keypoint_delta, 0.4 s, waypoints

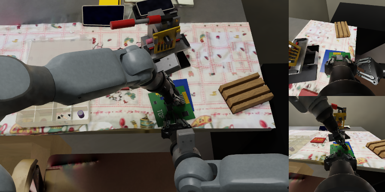R 86 860 396, -11 53 84, 99 2 12, 16. L 119 848 440, 49 86 12, 24 -1 -97, 34. Camera 876, 0 88 47, 100 0 0

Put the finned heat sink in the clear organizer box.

R504509496507504498498503497 L500491500492499532509499467
